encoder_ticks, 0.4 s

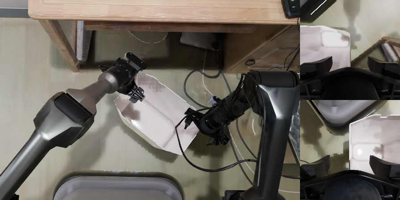R joints 0 157 -53 59 15 -23, 195 -255 -238, -29 21 -94, 61 79 -1, 85. L joints -39 171 -116 -3 41 0, 352 -1 -248, -3 -1 -100, 61 79 -2, 85. Camera 151 0 850, 15 -8 -99, 0 -100 8
2048,3839,1445,2720,2221,1782,85,1608,3995,729,2018,2520,2049,85

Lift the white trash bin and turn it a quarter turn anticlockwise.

2068,3926,1405,2895,2208,1622,59,1606,4076,643,2017,2520,2048,58
